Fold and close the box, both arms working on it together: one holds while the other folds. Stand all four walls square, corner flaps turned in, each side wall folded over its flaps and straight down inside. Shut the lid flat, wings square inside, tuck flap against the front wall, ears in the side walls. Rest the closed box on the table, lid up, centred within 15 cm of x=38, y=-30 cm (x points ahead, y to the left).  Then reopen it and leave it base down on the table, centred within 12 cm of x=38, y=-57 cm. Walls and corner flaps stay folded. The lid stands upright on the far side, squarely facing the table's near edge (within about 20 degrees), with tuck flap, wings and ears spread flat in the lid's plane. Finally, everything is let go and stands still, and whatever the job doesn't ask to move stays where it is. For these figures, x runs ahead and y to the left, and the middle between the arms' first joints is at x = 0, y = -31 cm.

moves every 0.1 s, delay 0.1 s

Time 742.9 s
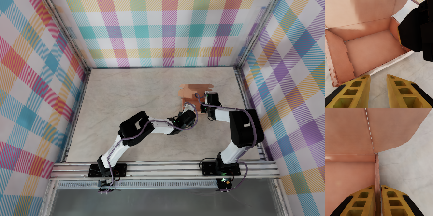C559 R568733394500576565600499501006 L543733378544557570588488454024

L485469489500496500500
L486461494499492501500
L485463496498489503506
L484469497496487504506
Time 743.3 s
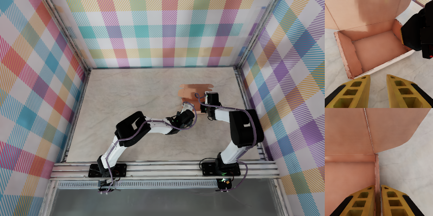C559 R568733394500576565600499501006 L539728378540558571590490458025

L483475504494484505509
L481479510493481506506
L479483515492479507508
L475495517491478509505
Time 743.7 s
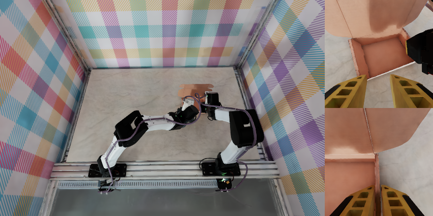C559 R568733394500576565600499501006 L540718381530561573595489470036

L472515518489479512500
L470528516488480515500
L473528508490485513500
L476522504491487512500
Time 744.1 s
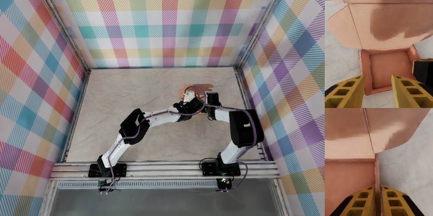C559 R568733394500576565600499501006 L538720389514568572599493487039

L479515503493489510500
L483510506494489508500
L481511505495490508500
L481514503496492508500
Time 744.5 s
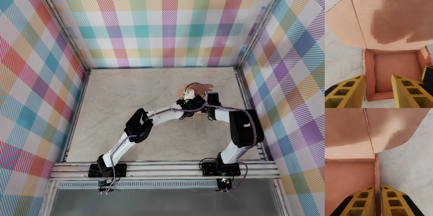C559 R568733394500576565600499501006 L537721392507571570600495494039

L481517501496494508500
L483517501497495507500
L486514501498496506500
L487509501499496505500
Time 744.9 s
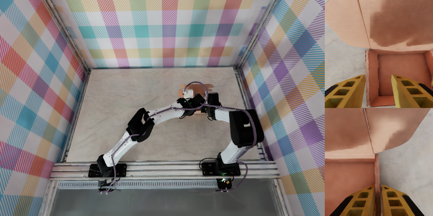C559 R568733394500576565600499501006 L535724393504573568600498496039

L488506500499496504500
L489505499499496504500
L489505499499496504500
L489506499499496504500
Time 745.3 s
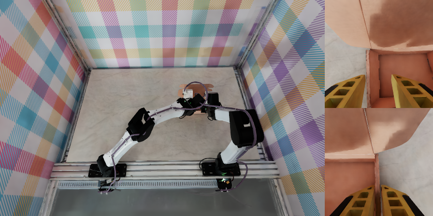C559 R568733394500576565600499501006 L535724393503573568600498497039

L489506499499497504500
L492505499499498504500
L495503499
L497502499
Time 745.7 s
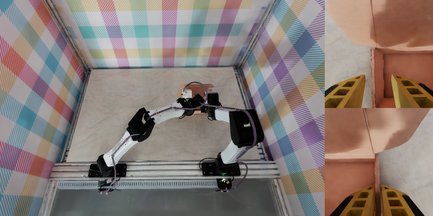C559 R568733394500576565600499501006 L533725393499574568600502499039

hold
hold
L501498500
L501498500
L501498500
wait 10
L501504502
L501509503499500499500
L501512504
L501513505
L502516504499500499496
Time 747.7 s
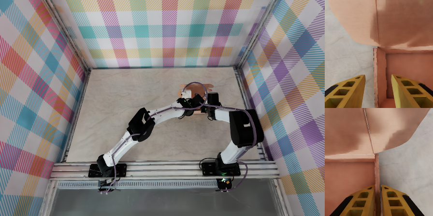C559 R568733394500576565600499501006 L532726393498574567600503500039

L502517503
L503517502499501499495
L503517502
L502518502498501499495
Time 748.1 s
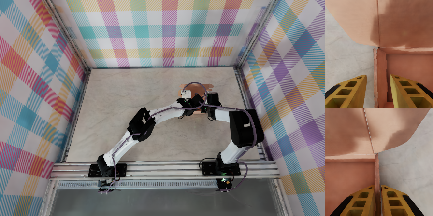C559 R568733394500576565600499501006 L532727394498574568600502501033

L500519501498501500495
L499519500498501500495
L500518499498501500495
L499518498498501501495
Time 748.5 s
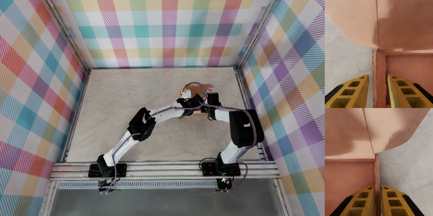C559 R568733394500576565600499501006 L532728395498573568600501501026

L498518498497501501495
L498518498497501501495
L498518498497501501495
L498517498497501501495
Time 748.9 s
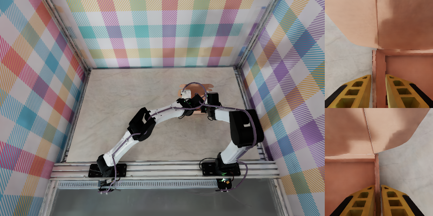C559 R568733394500576565600499501006 L532729395498573568600501501020

L499513498498501501495
L500506499499501500495
L501500500500501499495
L501498500500501499495
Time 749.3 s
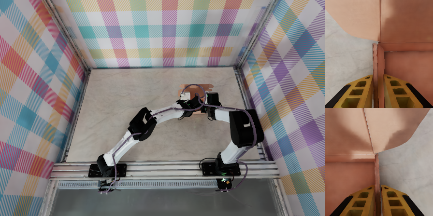C559 R568733394500576565600499501006 L531733394498575566600503500013

L500497500
L500495500
L500495500
L500495500
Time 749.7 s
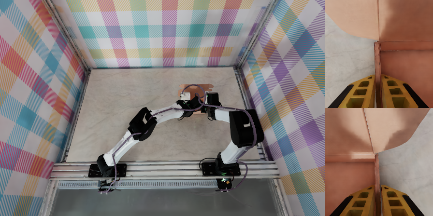C559 R568733394500576565600499501006 L532734394499575566600502499007

L500495500
L500495500501499500495
L500495500501499500495
L499495500501499500495
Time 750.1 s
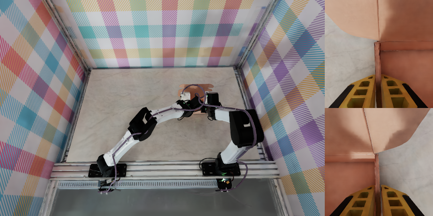C559 R568733394500576565600499501006 L532734394499575566600502499006

L499495500501500500495
L500495500501500500495
L499496500501500500509
L499496500
L499496500
L499496500
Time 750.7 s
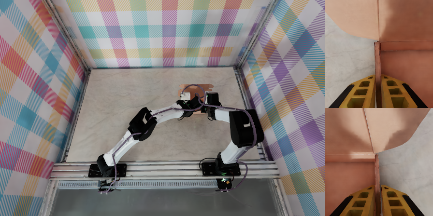C559 R568733394500576565600499501006 L532734394499575566600502499006

L499496500
L499496500
L500496500
L500496500
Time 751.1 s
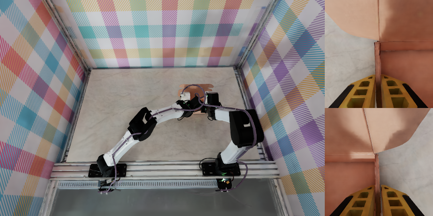C559 R568733394500576565600499501006 L532734394499575566600502500006

L500496501
L500496501
L500496500
L500497500
L500497500
L500497500
L500498500
L500498501
hold
R500501500500500500514 L500499500500500500514
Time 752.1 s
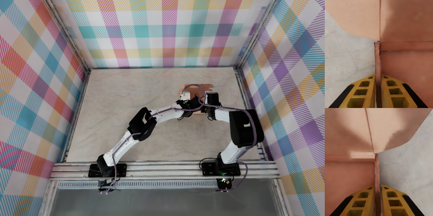C559 R568733394500576565600500501006 L532733394499575566600502500006

hold
L502499500
R500500500500500500493 L503499500499500498493
L504499500
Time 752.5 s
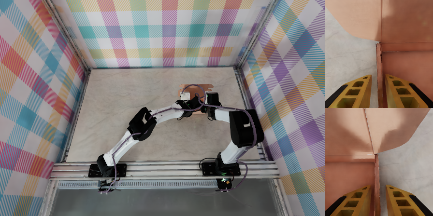C559 R568733394499576565600500501017 L531733394497575566600504500017

R500501500500500500504 L504499500500500498504
R500500500500500500512 L504499501500500498511
R500500500500500500509 L504500500500500498508
R500497500 L504497500
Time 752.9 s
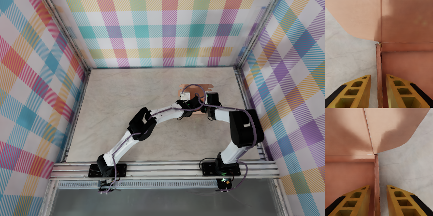C559 R568733394499576565600500501024 L531732394497575567600504500023

R500494500 L503496500
R500491500 L502494500
R500489500 L501493499
R500481500 L500488497
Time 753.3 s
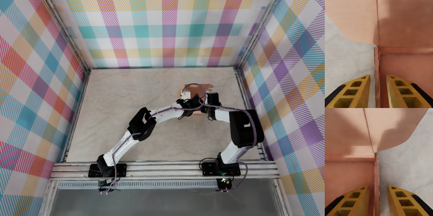C559 R568733393500576564600500501024 L532730395498574567600503500023

R500475500 L500483495
R499470499 L500478494
R499470498 L500474494
R501471487503501501507 L495472485502499498507
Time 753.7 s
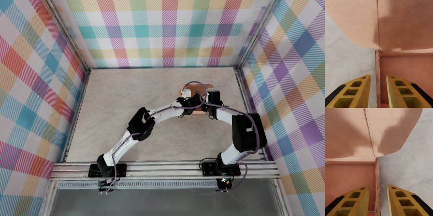C559 R568725393499575566600500501024 L532725395498574567600503500023

R503471475506501503507 L491472474505499497507
R504471466509501504510 L487473464508499497510
R505476460509500505507 L490474464511499495507
R507485465507495505507 L491480471512506493507
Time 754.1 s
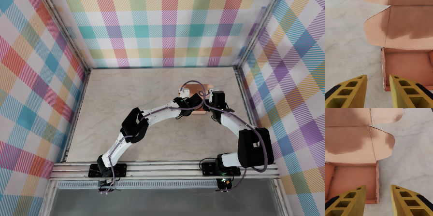C559 R569714387498567574600501501036 L528715387500572570600501499035

R508491470505489506500 L488487478512512493500
R504500480501489504500 L492494490509510495500
R499502482501485504500 L500492494509513494500
R495503482501483503500 L504493495508515493500
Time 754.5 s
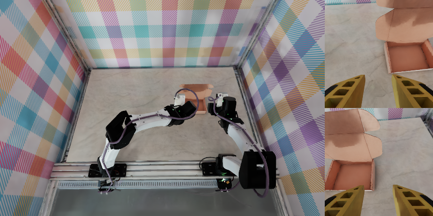C559 R574708380491560579600506506041 L523708379511564576599496489039

R496501481501483504500 L498499489506516495500
R495501485501487503500 L502498493505513496500
R492502487501487503506 L505496496505511495507
R491504487500488503506 L504499496504510496507
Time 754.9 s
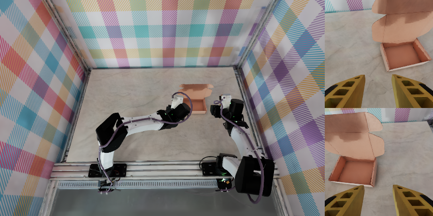C559 R575706377482557580598508517043 L521706375522560577597494477043

R495504486500489503500 L500503494503510497500
R495502487500489503500 L499503494503510497500
R494503487500489503500 L499502495503510497500
R493503487500489503500 L498501496503510496500
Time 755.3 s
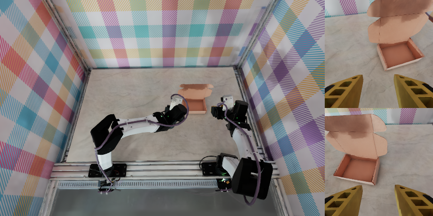C559 R577705374476555580597509523046 L520705373529558577595494469046

R493503488500491503500 L499502498502508497500
R492504491500493502500 L501503499501506497500
R491505493499494502500 L503504500501504498500
R492507493499495502500 L502507500500503498500
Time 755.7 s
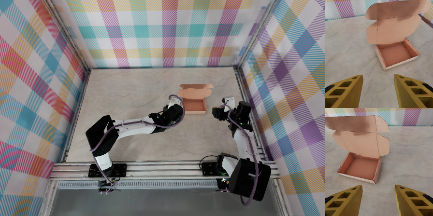C559 R577704373472554580596509528046 L519703372533556576593492465046

R493507494498496502500 L501508500
R494507494498497502500 L501508500
R495505495498498502500 L501507500
R497503497 L501503501
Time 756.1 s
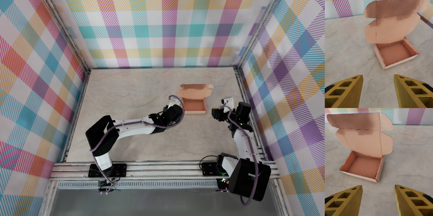C559 R575705372469554578595510530046 L519705372535556575593492463046

R499502498 L502501501
R500501499
L500503500
L499503500
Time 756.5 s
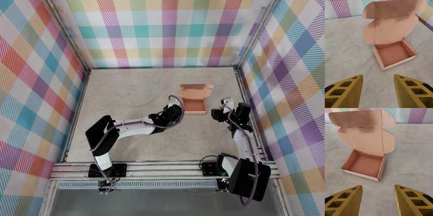C559 R575705371468554578594511531046 L520704372536555575592490463046

L499504500
L499503500
L499503500
L499503500
L499503500
L499503500
L499503500
L499503500
L500503499
L500503499
L500502499
L500502499
L500502500
L500502500
L498498509501508501500
L497493518502516501500
L497488526502523501500
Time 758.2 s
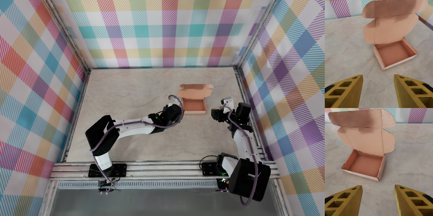C559 R575705371468555578594511531046 L518706374538557573591492459046

L501478527504527499500
L508470524505531496500
L513464521506533495500
L516459523507534494500
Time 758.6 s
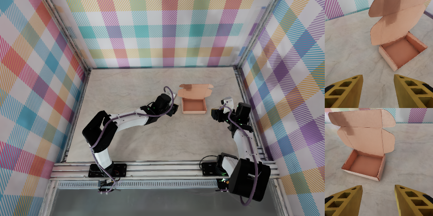C559 R575705371468555578594511531046 L513707383548560564583494444046

L517459523508535494500
L515470521506535496500
L512483517503536499500
L510487515502536500500
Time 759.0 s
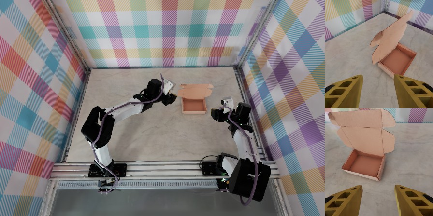C559 R575705371468555578594511531046 L514697396568553550562494421046

L508485513502536500500
L509485510502535499500
L510488506502534499500
L511492503501534500500
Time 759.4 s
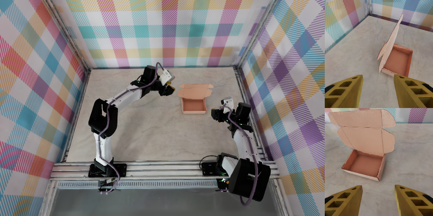C559 R575705371468555578594511531046 L514692405580552531537498407046

L510495502499533500500
L512500499498530500496
L514505494497528500500
L519513486495521500500
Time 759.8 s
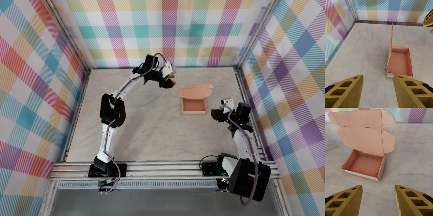C559 R575705371468555578594511531046 L518690412585551514515503401044

L524517482494514500500
L525518479492509500500
L528511483495507499500
L529506486497506498500
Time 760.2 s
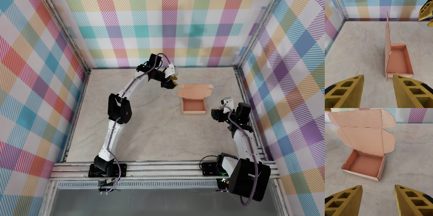C559 R575705371468555578594511531046 L522696411584553504505501400043

L521502488497504498500
L517502491496503498500
L516502494497502498500
L516503495497502498500
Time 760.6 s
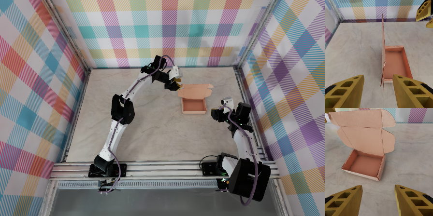C559 R575705371468555578594511531046 L527697410585553502502501400043

L518504493497502498500
L519503494497502498500
L519501495498502498500
L516500496
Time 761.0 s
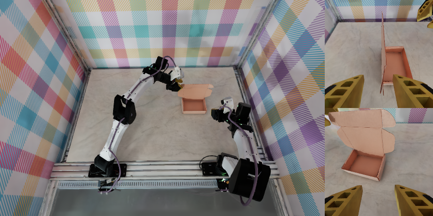C559 R575705371468555578594511531046 L529699409585553501501500400043

L512501494
L509501494497501499500
L509501494
L509501494
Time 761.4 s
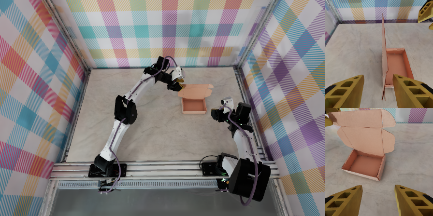C559 R575705371468555578594511531046 L531699410585552501501500400043

L509501494
L508500495
L506500497
L502498498
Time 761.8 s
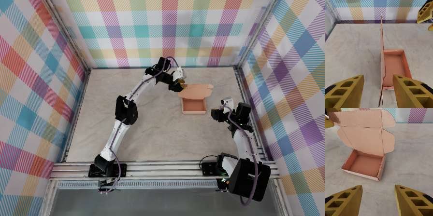C559 R575705371468555578594511531046 L533700408585552499500499400043

L500498499
L499498499
L499498499
L499498499
L499498499
L499498499
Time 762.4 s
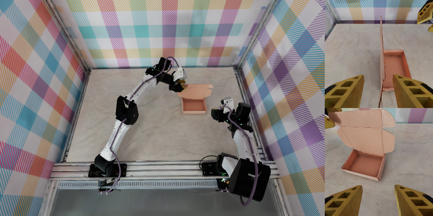C559 R575705371468555578594511531046 L533700408585552499500498400043

L499498499
hold
hold
L500499499500500500495
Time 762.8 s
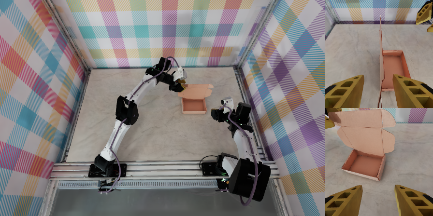C559 R575705371468555578594511531046 L533700408586552499500498400043

L501499497500500500495
L501499496500500500495
L502497496501500500495
L502489497503500499495
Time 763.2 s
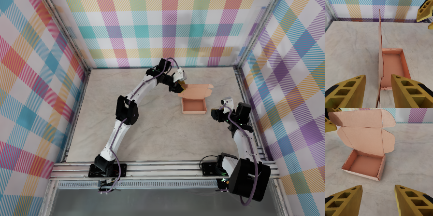C559 R575705371468555578594511531046 L533704407585553497500494400035

L503483498504500498495
L503482498504500498495
L503479499504500498495
L503479498504500498495
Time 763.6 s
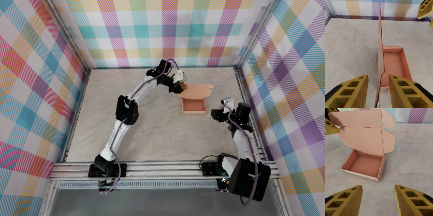C559 R575705371468555578594511531046 L533705407585553497500494400028

L503479498504500498495
L503480499504500498495
L502482499504499498495
L501488501503499499495
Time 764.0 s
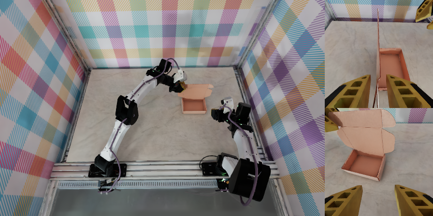C559 R575705371468555578594511531046 L534702407585552497499496400022

L500496502501499500495
L499505502500499501495
L499509503499499502495
L499509502
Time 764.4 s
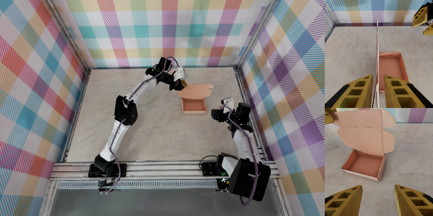C559 R575705371468555578594511531046 L534698406586551499499499400015

L499508502
L499508502
L500507501
L500507501
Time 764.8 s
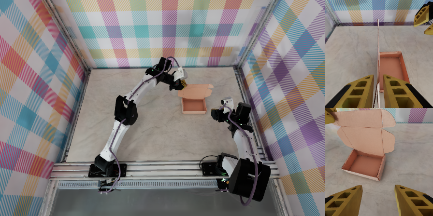C559 R575705371468555578594511531046 L534697407586551500500500400013

L500509500498500501495
L499511499498500501495
L499513499497500501500
L499513499497500501500
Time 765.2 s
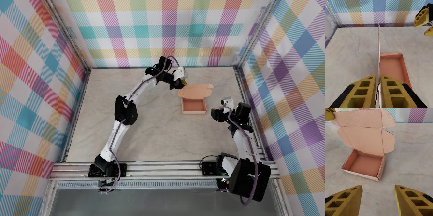C559 R575705371468555578594511531046 L534696407586551500500500400006

L500510500
L500509500
L500506500499500501495
L500503500500500500495
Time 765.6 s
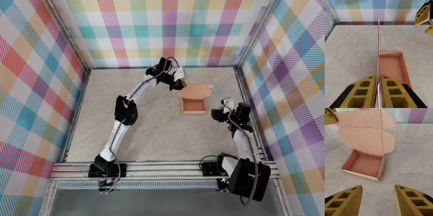C559 R575705371468555578594511531046 L534699407585552499500498400001

hold
hold
hold
L499500499499500500509
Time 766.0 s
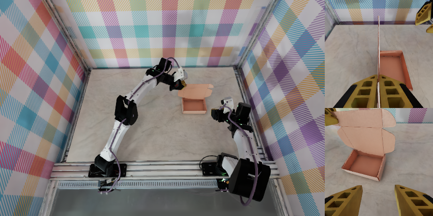C559 R575705371468555578594511531046 L534699407586551500500499400001

hold
hold
hold
hold
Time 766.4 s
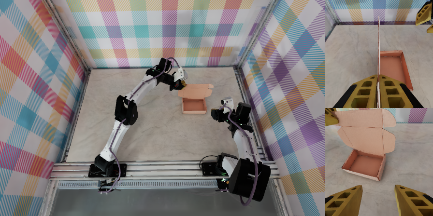C559 R575705371468555578594511531046 L534699407586551500500499400001

L499500498
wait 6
L499500499500500501514
L499500499500500501509
L500498501
L501493503503500499500
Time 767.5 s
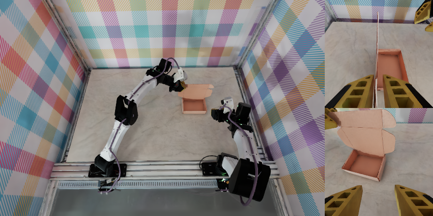C559 R575705371468555578594511531046 L533701406585553498500495400012

L502492504504500498500
L502492504504500498500
L502492504504500498500
L502493504504500498508
L502493504504500498508
L502493504503500498505
